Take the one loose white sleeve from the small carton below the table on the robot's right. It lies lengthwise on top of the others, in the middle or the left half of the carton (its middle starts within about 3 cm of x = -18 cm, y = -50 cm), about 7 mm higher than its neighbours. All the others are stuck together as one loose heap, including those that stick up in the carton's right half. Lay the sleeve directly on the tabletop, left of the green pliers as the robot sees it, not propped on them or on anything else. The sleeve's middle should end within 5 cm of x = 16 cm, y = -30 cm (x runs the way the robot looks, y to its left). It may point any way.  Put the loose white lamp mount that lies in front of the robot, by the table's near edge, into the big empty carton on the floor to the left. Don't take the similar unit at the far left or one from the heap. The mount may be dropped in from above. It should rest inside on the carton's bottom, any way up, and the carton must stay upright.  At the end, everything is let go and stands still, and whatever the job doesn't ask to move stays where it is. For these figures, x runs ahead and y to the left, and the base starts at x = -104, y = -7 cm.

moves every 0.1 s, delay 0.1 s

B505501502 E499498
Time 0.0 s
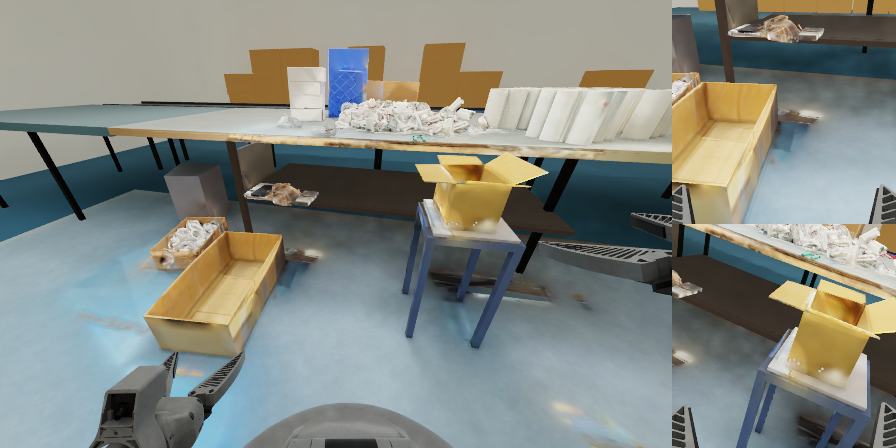C530 R590548326499536593595472512119e619565196 L438619325497540591600501503119e442559165 E500530

B510501501
B515502501
B519502500
B521503500
B522503500
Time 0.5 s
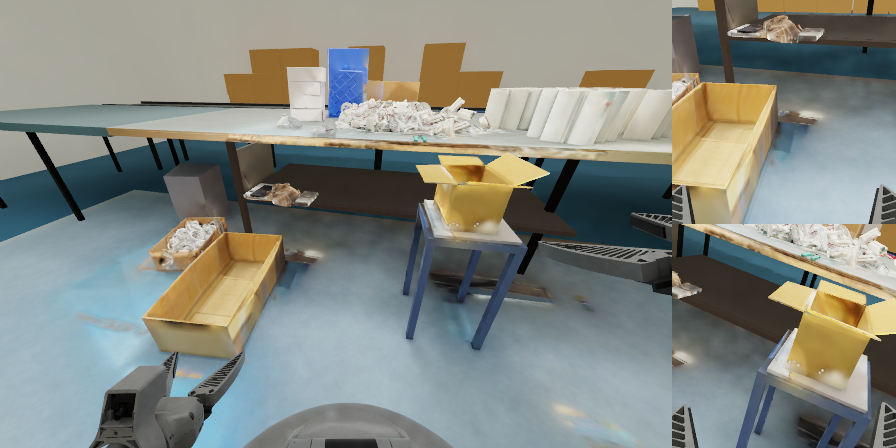C530 R590547326499536593595472512119e619565196 L438619325497540591600501503119e442559165 E500530

B522504500
B522504501
B522504501
B522504500
B522504500
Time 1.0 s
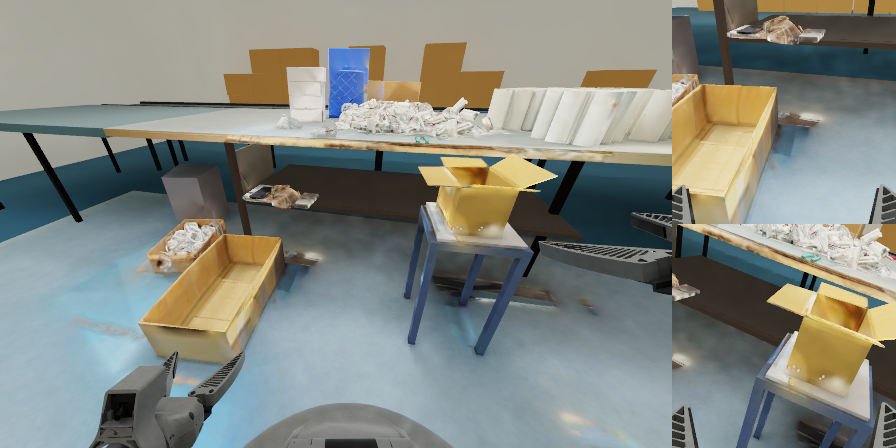C530 R590547326499536593595472512119e619565196 L438619325497540591600501503119e442559165 E500530

B523504500
B523504501
B523505501
B523505500
B522505500
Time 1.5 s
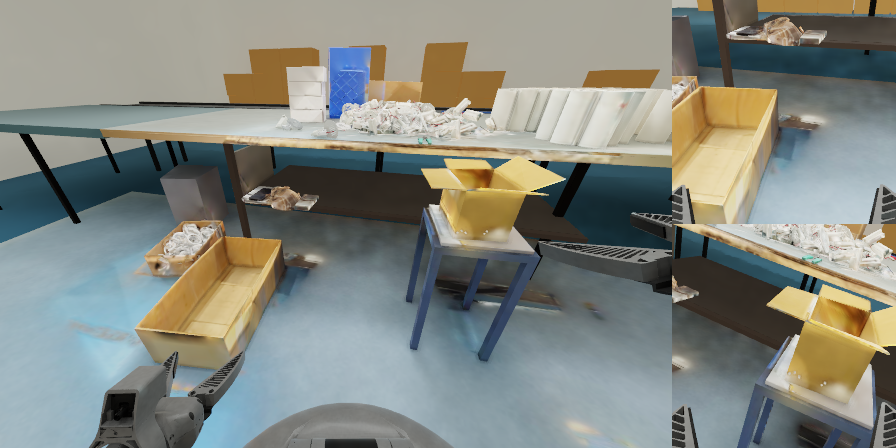C530 R590547326499536593595472512119e619565196 L438619325497540591600501503119e442559165 E500530

B522504501
B522504501
B522504501
B523504500
B523504500
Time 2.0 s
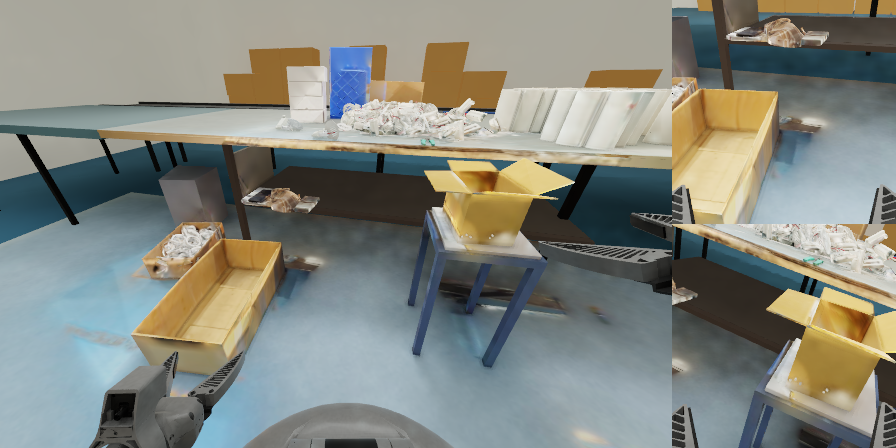C530 R590547326499536593595472512119e619565196 L438619325497540591600501503119e442559165 E500530

B523504501
B523504501
B522504500
B522504500
B522504501
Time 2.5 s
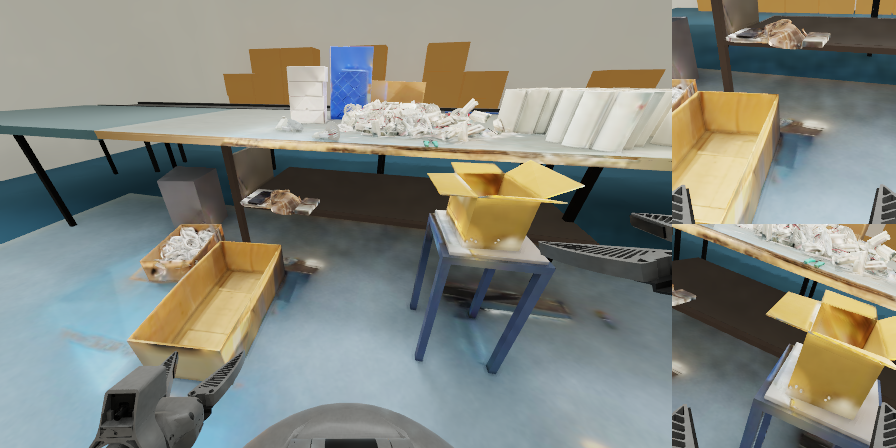C530 R590547326499536593595472512119e619565196 L438619325497540591600501503119e442559165 E500530

B522504500
B522504500
B522505501
B523505501
B523505500
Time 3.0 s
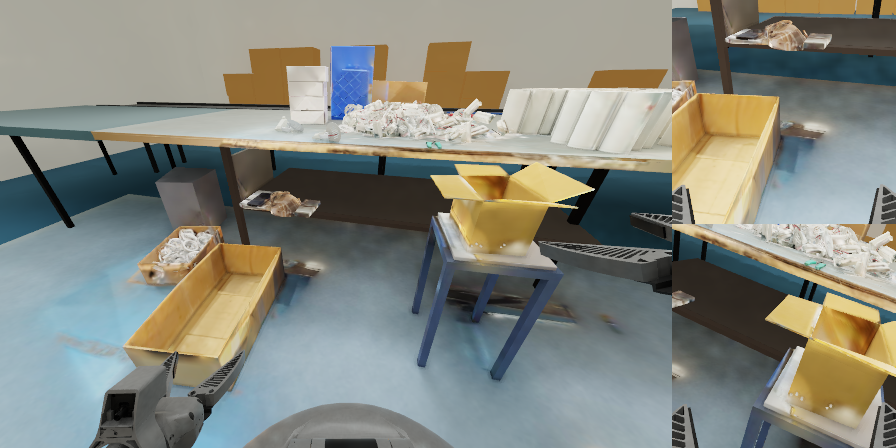C530 R590547326499536593595472512119e619565196 L438619325497540591600501503119e442559165 E500530

B523504500
B523504501
B522504501
B522504501
B522504500
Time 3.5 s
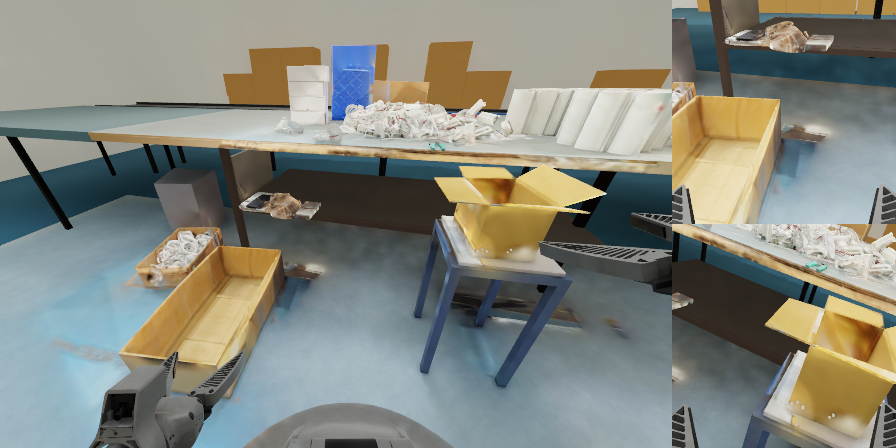C530 R590547326499536593595472512119e619565196 L438619325497540591600501503119e442559165 E500530

B522504500
B523504501
B523504501
B523504500
B523504500
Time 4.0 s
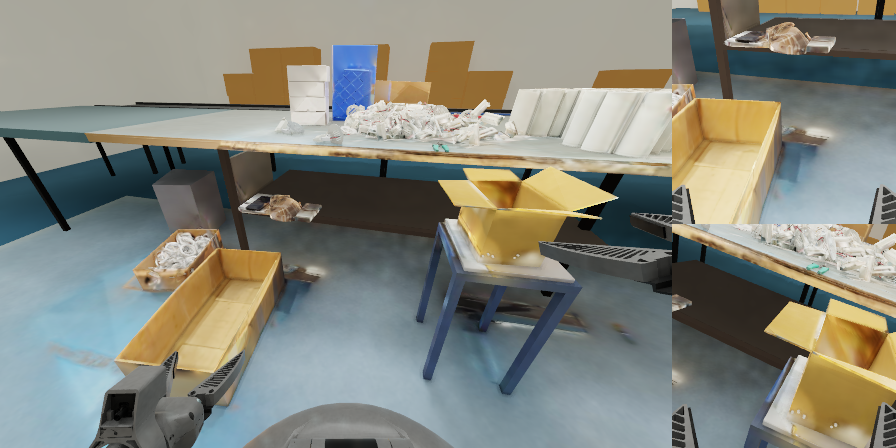C530 R590547326499536593595472512119e619565196 L438619325497540591600501503119e442559165 E500530

B522504501
B522505501
B522505500
B522505500
B522504501
